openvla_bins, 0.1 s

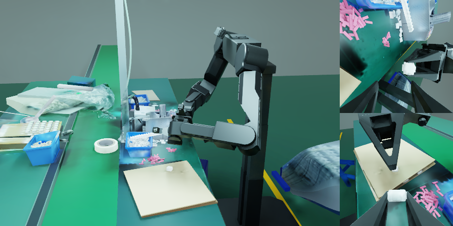R 40 97 1887, -27 66 -70, -96 -10 28, 26. L 30 111 1818, 3 24 97, 15 -96 23, 50. Camera 877, 0 -94 -34

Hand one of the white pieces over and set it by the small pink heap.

127 135 132 137 129 126 38 126 133 124 114 127 131 128
